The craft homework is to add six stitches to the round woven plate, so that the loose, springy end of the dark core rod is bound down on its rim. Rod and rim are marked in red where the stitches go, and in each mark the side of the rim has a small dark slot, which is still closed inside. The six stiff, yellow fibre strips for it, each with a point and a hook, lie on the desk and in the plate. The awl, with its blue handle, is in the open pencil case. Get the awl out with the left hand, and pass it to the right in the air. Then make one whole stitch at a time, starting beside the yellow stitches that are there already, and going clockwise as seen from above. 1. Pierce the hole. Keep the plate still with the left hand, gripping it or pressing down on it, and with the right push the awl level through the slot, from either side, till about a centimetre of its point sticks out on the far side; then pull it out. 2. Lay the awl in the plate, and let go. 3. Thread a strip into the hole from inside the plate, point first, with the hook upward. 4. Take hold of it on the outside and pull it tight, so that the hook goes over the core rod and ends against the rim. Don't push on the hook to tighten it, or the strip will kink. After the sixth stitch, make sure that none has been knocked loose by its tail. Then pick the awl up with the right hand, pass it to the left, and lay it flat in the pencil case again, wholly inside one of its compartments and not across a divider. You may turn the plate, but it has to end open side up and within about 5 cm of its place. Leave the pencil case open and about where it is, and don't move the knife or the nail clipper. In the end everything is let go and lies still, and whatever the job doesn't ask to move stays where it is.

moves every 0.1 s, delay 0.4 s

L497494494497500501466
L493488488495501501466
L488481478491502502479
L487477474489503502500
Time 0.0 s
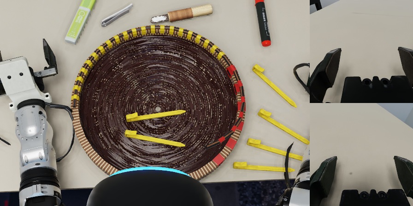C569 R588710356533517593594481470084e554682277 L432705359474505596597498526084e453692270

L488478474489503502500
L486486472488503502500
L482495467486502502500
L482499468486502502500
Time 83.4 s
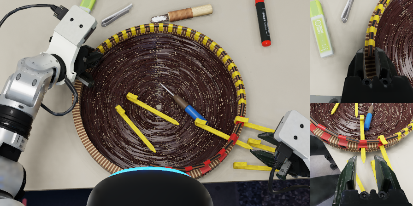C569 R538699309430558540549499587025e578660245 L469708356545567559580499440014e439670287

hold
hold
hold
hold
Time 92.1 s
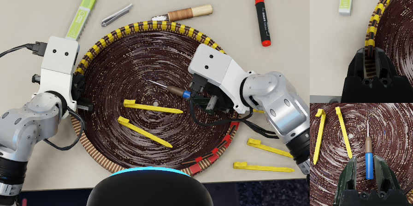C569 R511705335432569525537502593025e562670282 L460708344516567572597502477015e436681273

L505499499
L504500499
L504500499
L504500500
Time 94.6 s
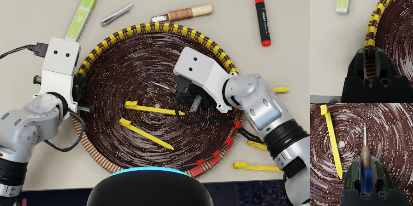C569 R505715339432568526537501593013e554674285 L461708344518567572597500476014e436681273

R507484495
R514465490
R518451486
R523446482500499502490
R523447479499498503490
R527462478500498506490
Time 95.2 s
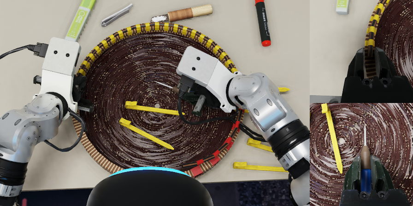C569 R508712338433569527537500593013e557672284 L461708344518567572597500476014e436681273

R529476477502498508490
R528485479503498509490
R527488482505498508490
R529494483505498507490
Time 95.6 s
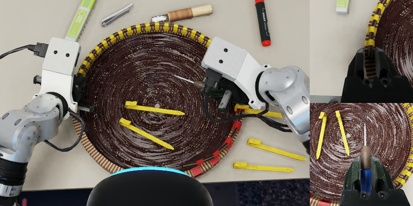C569 R517696333433569527537499593013e567665279 L461708344518567572597500476014e436681273

R531499483504499506490
R532505485503499502490
R531510486502500498490
R529513487501500496490
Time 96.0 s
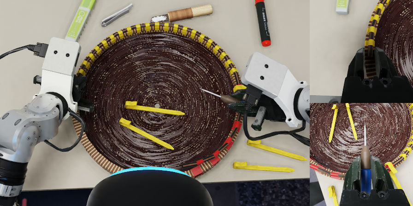C569 R528693325427564526536502593013e574662268 L461708344518567572597500476014e436681273

R524511491501500496490
R520509493501500497490
R517509494500500496490
R516510493499501497490
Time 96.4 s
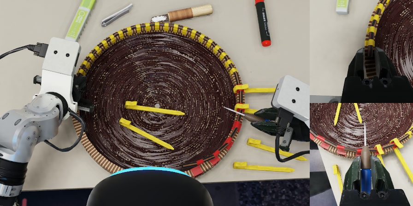C569 R538697318426562526534502594013e577661260 L461708344518567572597500476014e436681273

R514508494499501497490
R513507495
R511506496
R511506496500501498490
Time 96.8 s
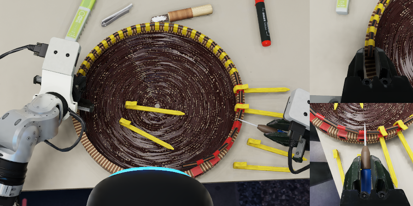C569 R544701315428565525533500594013e578661257 L461708344518567572597500476014e436681273

R509505496
R506505497499501498490
R505506498
R504505498
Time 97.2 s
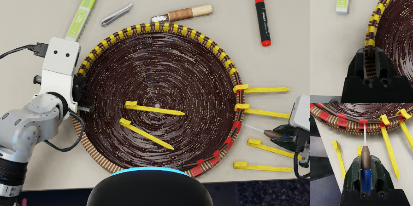C569 R547703314429566525533500594013e578661256 L461708344518567572597500476014e436681273

R504504499
R504502499
R504502499
R503501499
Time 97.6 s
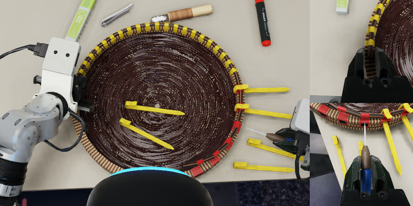C569 R548705313430568524533500594013e578661255 L461708344518567572597500476014e436681273

R503501499
R502500499
R502500500
hold
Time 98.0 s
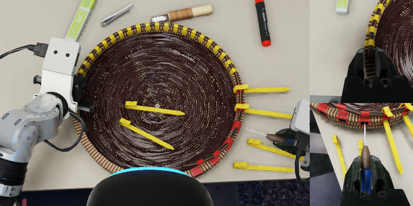C569 R548705313431568524533500594013e578662255 L461708344518567572597500476014e436681273

hold
hold
hold
R499502500
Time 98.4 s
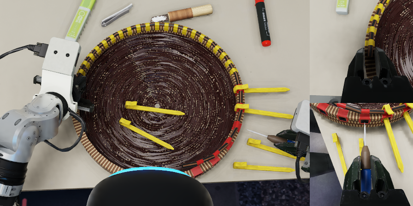C569 R549706312431568524534500594013e578662255 L461708344518567572597500476014e436681273

R498505500
R495508500
R493511500500501499490
R489508502
R486504503
R488503502
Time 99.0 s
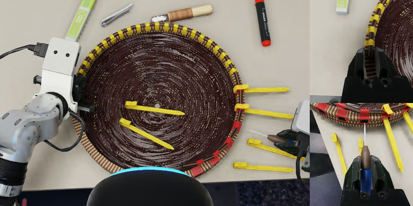C569 R549706312431568524534501594013e578662255 L461708344518567572597500476014e436681273

R489502502
R490501502
R489501502
R489501502
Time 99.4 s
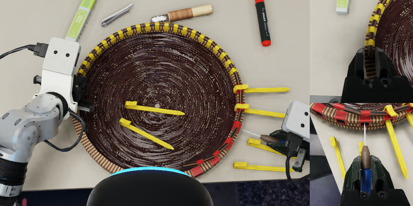C569 R546708313432568526535500594013e577663255 L461708344518567572597500476014e436681273

R491501501
R491501501
R490501501
R491501501
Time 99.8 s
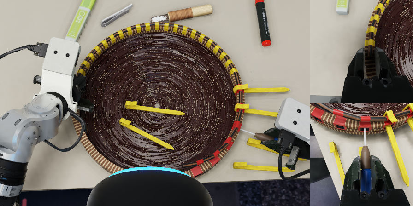C569 R543708314432569526536500593013e577664256 L461708344518567572597500476014e436681273

R494501500
R496501499
R497501499
R497501499
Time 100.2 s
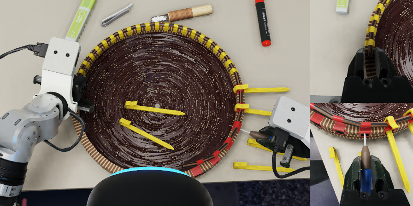C569 R541708315432569526536500593013e577664257 L461708344518567572597500476014e436681273

R498501499
R498500499
hold
hold
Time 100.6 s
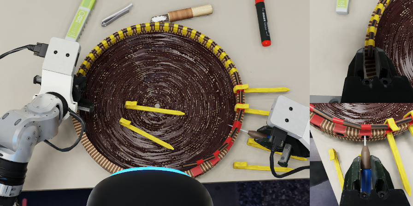C569 R541708315432568526536500593013e576665257 L461708344518567572597500476014e436681273

hold
hold
R504500498
R508500497
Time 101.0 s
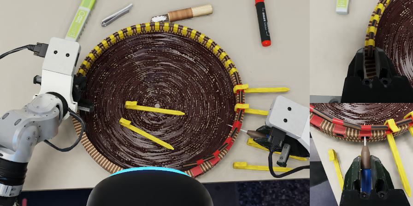C569 R540709315432569526536499593013e576665257 L461708344518567572597500476014e436681273

R517500494
R525500493
R527494493500499500490
R525487495501498500490
R515472499501495500490
R505460503501492500490
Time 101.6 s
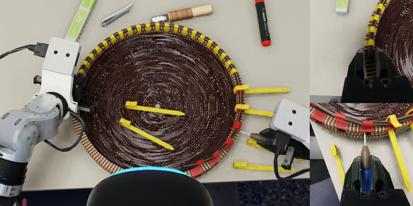C569 R543709313431568525534500594013e577664256 L461708344518567572597500476014e436681273

R487466512501495500490
R474478518
R472491517
R471498518498504500490
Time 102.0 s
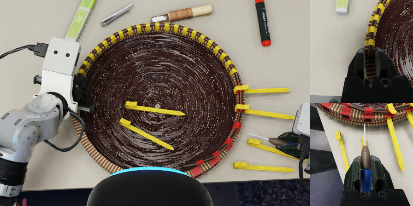C569 R549703311430569521529500596013e578661256 L461708344518567572597500476014e436681273

R470502519498506500490
R467503521498506499490
R480504515498505498490
R480505515498505498490
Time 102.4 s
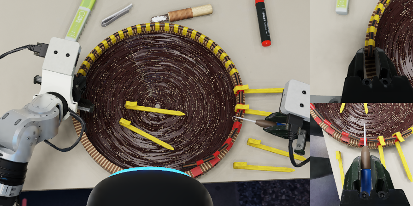C569 R540695317429568518524499597013e578658261 L461708344518567572597500476014e436681273

R477504518499506498490
R467502523500506499490
R480503516500505498490
R481506516499506498490
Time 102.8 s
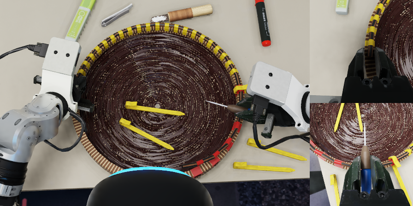C569 R529695323429568520528501596013e574662269 L461708344518567572597500476014e436681273

R478507520500507498490
R470507524500507499490
R478520521500509498490
R485528517500510497490
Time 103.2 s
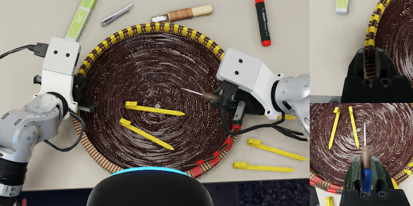C569 R519695328430568522531501595013e569665277 L461708344518567572597500476014e436681273

R490530515500510497490
R494522512501508498490
R497519509501507498490
R498516508502505499490
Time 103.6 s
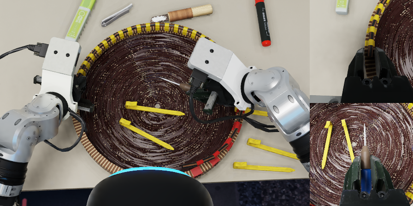C569 R509699334431568526537502593013e562668283 L461708344518567572597500476014e436681273

R498515507501504499490
R499513506501504499490
R499510505501503499490
R499509505501502499490
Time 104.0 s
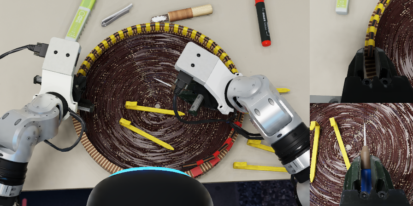C569 R506708336435569531545502589013e558673283 L461708344518567572597500476014e436681273

R499507505502502499490
R499507504
R500507503
R500506503
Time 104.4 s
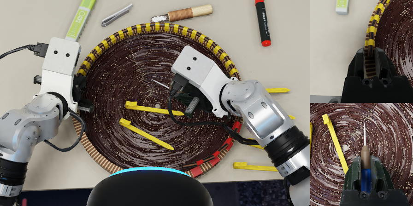C569 R505712337436569533548503588013e556675283 L461708344518567572597500476014e436681273

R500504502501501499516
R500501502501501499516
R500500502501500499513
hold
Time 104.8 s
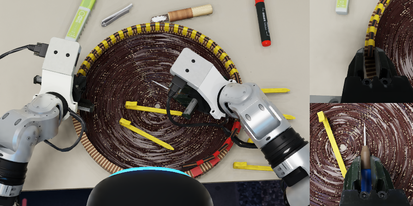C569 R505715338437569534549502587013e555676282 L461708344518567572597500476014e436681273

hold
R500499502
R499499502
R500499502
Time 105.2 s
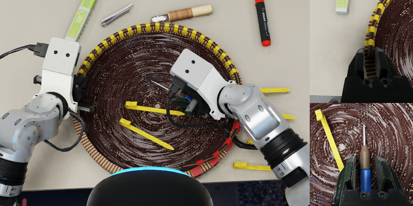C569 R505716338437569534549502587027e555676282 L461708344518567572597500476014e436681273

hold
hold
hold
hold
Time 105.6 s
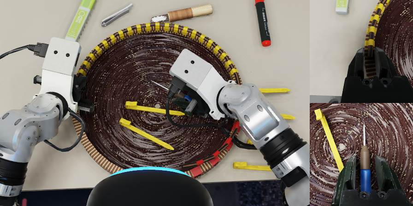C569 R505716338437570535549501587027e555676282 L461708344518567572597500476014e436681273

R502491499
R505483497
R517470489499501499500
R527462482
R537461474498501499500
R540463469498501499500
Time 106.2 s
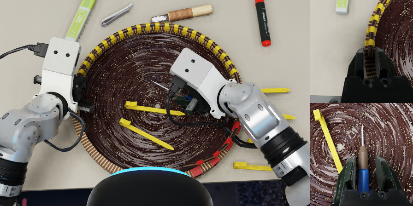C569 R506715339438570535549500587027e556675282 L461708344518567572597500476014e436681273

R537472471499499502500
R533480474501497505500
R530485479503496508500
R530492481504493505500
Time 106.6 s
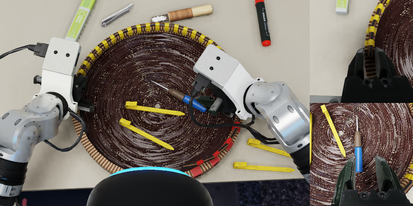C569 R518703333441572537552498586027e565670278 L461708344518567572597500476014e436681273

R531499482503491503500
R534505483503491500500
R525504490502494499500
R523505490501494497500
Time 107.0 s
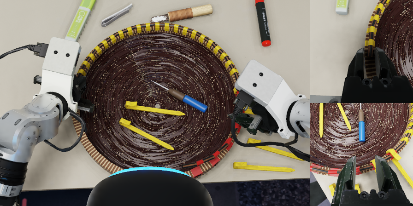C569 R531698324438571534550501587027e574665266 L461708344518567572597500476014e436681273

R523509489499494495500
R526512487498494494500
R522511489498495494500
R519510490498496495500
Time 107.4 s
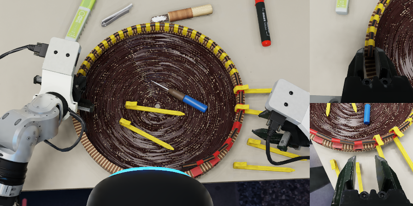C569 R539700318434569529541500591027e577662258 L461708344518567572597500476014e436681273

R514508492497498497500
R512506493498498497500
R512506493498498497500
R512506493498498497500
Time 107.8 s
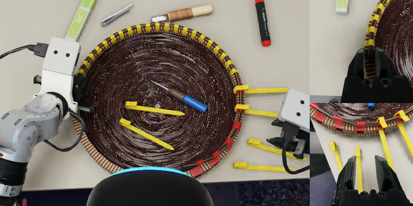C569 R546703315436573524533499594027e578661257 L461708344518567572597500476014e436681273

R511506493497499498500
R511506493497499498500
R511506493498499498500
R510505494
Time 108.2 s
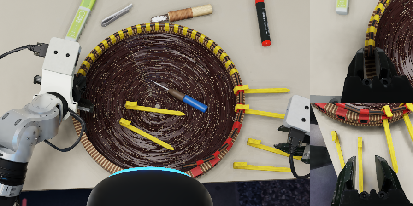C569 R549704313437575521530498596027e578660256 L461708344518567572597500476014e436681273

R507503495
R505502497
R504501498
R504501498
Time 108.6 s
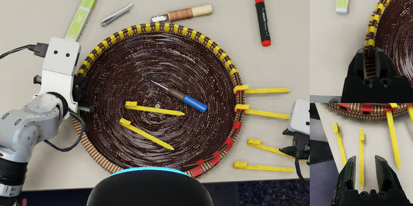C569 R551706311438576518527499596027e578660256 L461708344518567572597500476014e436681273

R504501498
R503501498
R502500499
hold
hold
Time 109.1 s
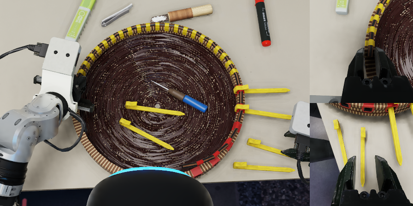C569 R552707311439577517527499596027e578660256 L461708344518567572597500476014e436681273

hold
hold
R497506501
R493511502
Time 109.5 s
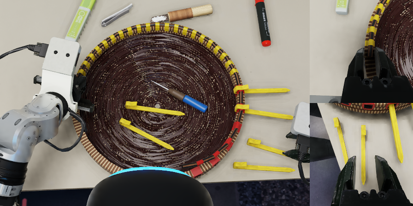C569 R553707310439577517527500596027e578661256 L461708344518567572597500476014e436681273

R487521502
R484527503
R484525503
R488521502
R491515501
R492512501
R494508501
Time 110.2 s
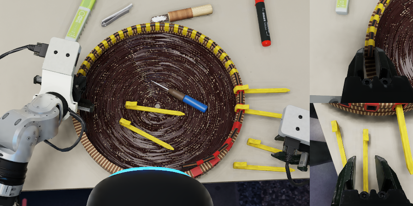C569 R548713311438577517527501596027e577664257 L461708344518567572597500476014e436681273

R496506501
R498506499499499499473
R498506498499499499473
R499505498499500499484
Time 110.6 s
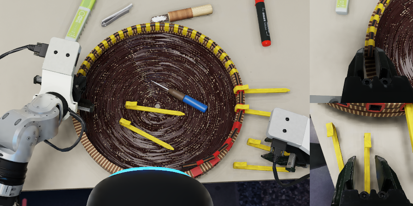C569 R545717312438577517527501596027e575667258 L461708344518567572597500476014e436681273

R499505498499500499494
R500505498499501499494
R500505498498501499494
R500498498
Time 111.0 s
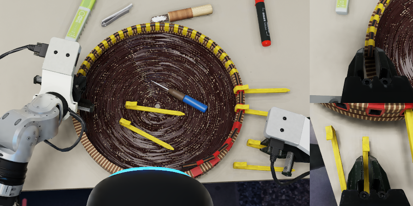C569 R544717312438577517526500597007e575668259 L461708344518567572597500476014e436681273

R499491498
R495472499500500503494
R491454502502500507494
R482440507504499510494
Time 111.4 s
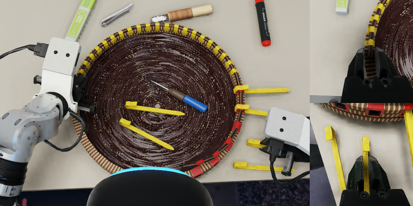C569 R544717313438577517526499597007e575667259 L461708344518567572597500476014e436681273

R476438508504499511494
R468454511503499506494
R462470513501500501494
R464485512499500498494
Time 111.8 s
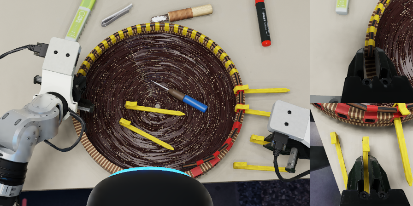C569 R544709313438576518529501596006e577663258 L461708344518567572597500476014e436681273

R464497509497501496494
R464502509497502495494
R461504511497501494494
R476504506497501495494
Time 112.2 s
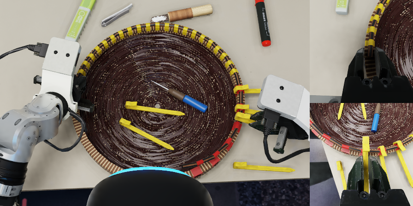C569 R534694318434572521529499596006e577660263 L461708344518567572597500476014e436681273

R479506506498501496494
R480506508
R474503510
R480503510501501499494
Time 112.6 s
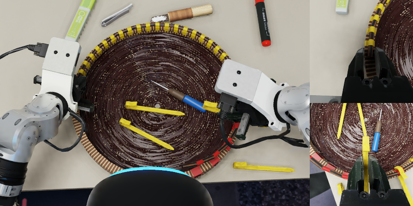C569 R521694322437575519530501595006e572662274 L461708344518567572597500476014e436681273

R483501508
R489499506
R491498506
R490497506
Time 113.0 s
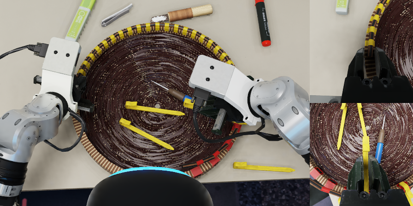C569 R513696324439577518531503595006e567664281 L461708344518567572597500476014e436681273

R488497506502500501494
R490497506
R490497506
R490496506
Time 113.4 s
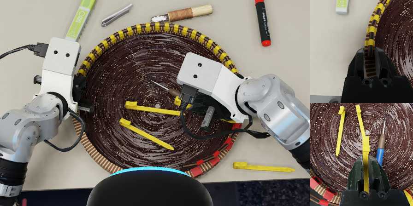C569 R510698325440578518533503594007e563666283 L461708344518567572597500476014e436681273

R492496505
R494495504
R496494503503499500494
R496493503503499501494
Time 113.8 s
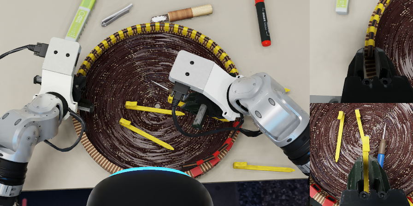C569 R507699326440578519534503594007e561667285 L461708344518567572597500476014e436681273

R496493502503499501494
R495493502503498501494
R496493502503498501494
R497496502
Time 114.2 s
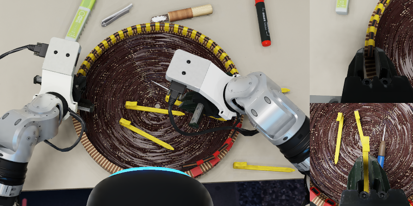C569 R507700327441579519534503594007e560667286 L461708344518567572597500476014e436681273

R498498500
hold
hold
hold
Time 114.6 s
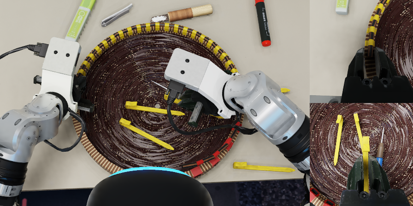C569 R506698327440578520533501594007e560666286 L461708344518567572597500476014e436681273

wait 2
R501505500
R502510501
R503521501501501501494
R505529502
R506526501501502501494
R508518500
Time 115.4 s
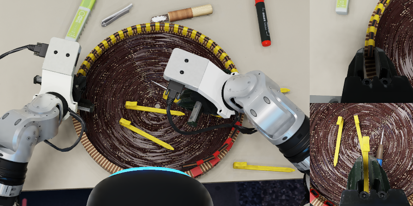C569 R505698328440577520533500595007e560667286 L461708344518567572597500476014e436681273

R511510497
R513505497
R514503495
R512501494
